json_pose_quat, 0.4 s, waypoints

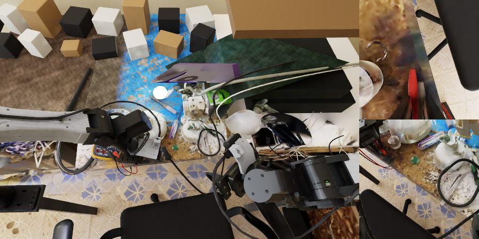R 65 -168 143, 48 58 -66, 69 -71 -12, 97. L 127 68 14, -7 -32 -95, -98 18 1, 13. Camera -81 -49 678, 47 -1 -88, -2 -100 0
{"right": {"position": [0.065, -0.168, 0.143], "rotation": [0.203, -0.854, -0.319, -0.359], "gripper": 0.097}, "left": {"position": [0.127, 0.068, 0.014], "rotation": [0.130, 0.633, -0.756, 0.102], "gripper": 0.013}}

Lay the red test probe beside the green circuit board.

{"right": {"rotation": [0.203, -0.854, -0.319, -0.358], "gripper": 0.098}, "left": {"position": [0.140, 0.039, 0.105], "rotation": [0.164, 0.634, -0.743, 0.138], "gripper": 0.000}}
